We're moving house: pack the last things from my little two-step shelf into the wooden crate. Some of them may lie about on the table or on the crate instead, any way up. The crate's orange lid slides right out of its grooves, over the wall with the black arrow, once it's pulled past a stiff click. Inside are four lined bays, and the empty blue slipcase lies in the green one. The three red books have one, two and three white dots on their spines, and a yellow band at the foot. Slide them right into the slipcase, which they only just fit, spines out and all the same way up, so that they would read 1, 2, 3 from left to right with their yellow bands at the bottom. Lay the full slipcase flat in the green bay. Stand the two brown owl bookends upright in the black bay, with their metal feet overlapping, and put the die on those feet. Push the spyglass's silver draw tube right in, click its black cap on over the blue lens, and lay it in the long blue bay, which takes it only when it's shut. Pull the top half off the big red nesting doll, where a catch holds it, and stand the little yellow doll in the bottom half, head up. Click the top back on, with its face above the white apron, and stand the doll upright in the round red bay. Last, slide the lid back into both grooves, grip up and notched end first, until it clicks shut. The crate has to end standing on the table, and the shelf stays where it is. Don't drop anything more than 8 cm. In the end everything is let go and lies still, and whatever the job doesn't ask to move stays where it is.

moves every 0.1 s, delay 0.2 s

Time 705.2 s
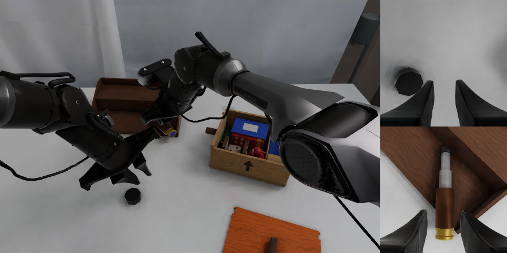C543 R480607372466586538575500566033 L472610330536591520581459542022

R497530501496500498500
R497529500496499498500
R498521498497499498500
R500514496497499498500
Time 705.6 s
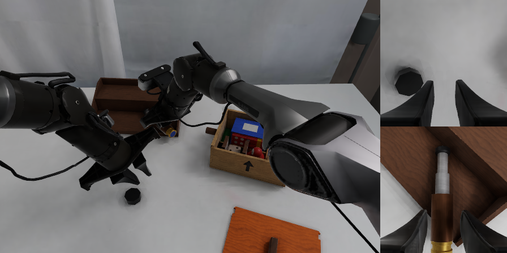C543 R479614375467586538575500566033 L472610330536591520581459542022

R500509495497499498500
R500508495
R500507497499500499500
R499508498
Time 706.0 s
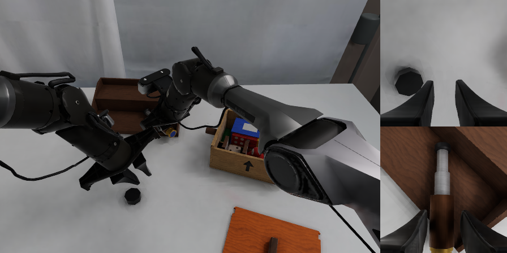C543 R479615375467586538575500566033 L472610330536591520581459542022

R499507498499500499468
R499506498500499500468
R499505498499499500477
R499506498499499500477
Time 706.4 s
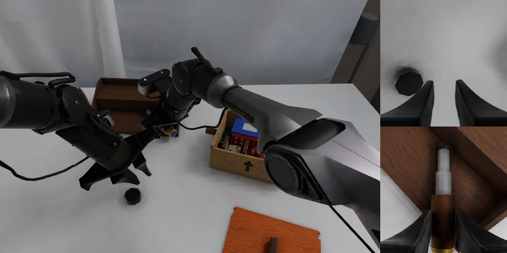C543 R479616375467586538575500566024 L472610330536591520581459542022

R499505498499500500477
R499505498
R499505498
R499505498
R499504498
R500504499
R500504499
R500504499
R500504499
R501505500499500500514
R501507500499499500507
R501507499
